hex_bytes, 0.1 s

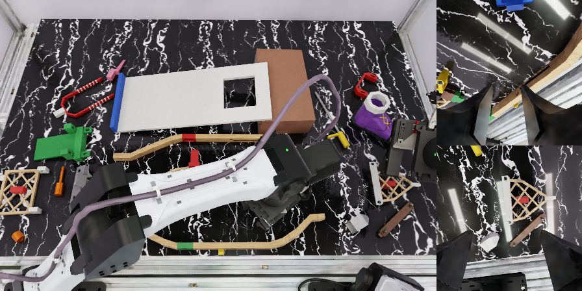R 373 570 241, 7 86 51, 99 0 -13, 86. L 88 663 177, 8 99 7, 61 1 -79, 35. Camera 724, 1 89 45, 100 -1 0

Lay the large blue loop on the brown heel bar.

8008008008008008000008508178078008467CA9BA
